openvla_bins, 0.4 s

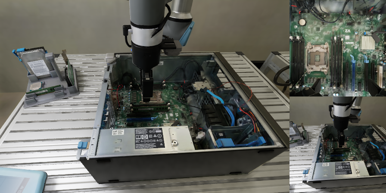R 2 -16 486, -2 70 71, 6 71 -70, 87. Camera 469, 1 -69 -72

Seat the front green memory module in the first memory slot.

done
